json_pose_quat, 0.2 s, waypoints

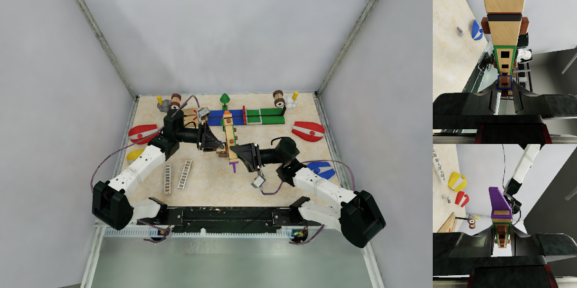R 189 -21 306, -13 99 7, -28 -10 96, 31. L 199 23 314, -5 -99 -12, -27 -11 96, 31. Camera -156 12 972, 49 4 -87, 1 -100 -4
{"right": {"position": [0.189, -0.021, 0.306], "rotation": [0.059, -0.143, 0.668, 0.728], "gripper": 0.031}, "left": {"position": [0.199, 0.023, 0.314], "rotation": [0.658, 0.740, -0.116, 0.072], "gripper": 0.031}}

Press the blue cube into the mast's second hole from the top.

{"right": {"gripper": 0.000}, "left": {"position": [0.201, 0.022, 0.314], "rotation": [0.660, 0.739, -0.116, 0.073], "gripper": 0.000}}
